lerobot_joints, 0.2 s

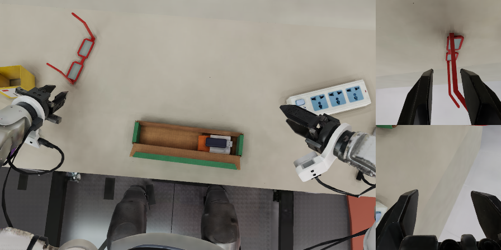R joints -108 -80 131 24 -21 -59 -31, 313 -179 152, 44 74 -51, 19 48 85, 52. L joints -97 98 -123 0 83 -14 13, 314 293 75, 65 -17 -74, 28 96 2, 27. Camera 132 -12 852, 19 3 -98, 14 -99 0
{"right_j1.pos": -107.8, "right_j2.pos": -80.1, "right_j3.pos": 131.2, "right_j4.pos": 23.6, "right_j5.pos": -21.2, "right_j6.pos": -58.5, "right_j7.pos": -30.7, "right_grip.pos": 64, "left_j1.pos": -97.1, "left_j2.pos": 97.8, "left_j3.pos": -122.6, "left_j4.pos": -0.4, "left_j5.pos": 83.1, "left_j6.pos": -13.8, "left_j7.pos": 13.0, "left_grip.pos": 33}

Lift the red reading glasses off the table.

{"right_j1.pos": -107.8, "right_j2.pos": -80.1, "right_j3.pos": 131.2, "right_j4.pos": 23.6, "right_j5.pos": -21.2, "right_j6.pos": -58.5, "right_j7.pos": -30.7, "right_grip.pos": 64, "left_j1.pos": -96.3, "left_j2.pos": 97.6, "left_j3.pos": -122.6, "left_j4.pos": 1.5, "left_j5.pos": 81.1, "left_j6.pos": -12.1, "left_j7.pos": 14.4, "left_grip.pos": 34}
